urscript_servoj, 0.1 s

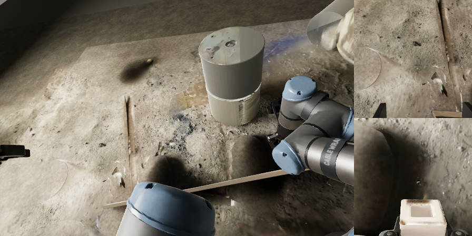R joints -64 -79 -137 -55 89 28, 358 -286 96, 0 -2 -100, -5 -100 2, 46. L joints -24 -64 -102 -90 65 64, 369 525 442, 47 2 -88, -1 -100 -3, 88. Camera -2 0 848, 65 9 -76, -15 -96 -24
servoj([-1.1242, -1.3734, -2.3966, -0.9545, 1.5587, 0.4884]) # right
rq_move(120) # right
servoj([-0.4193, -1.1217, -1.7812, -1.5717, 1.1366, 1.1110]) # left
rq_move(0) # left

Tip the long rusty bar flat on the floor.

servoj([-1.1059, -1.3245, -2.4125, -0.9875, 1.5599, 0.5073]) # right
rq_move(168) # right
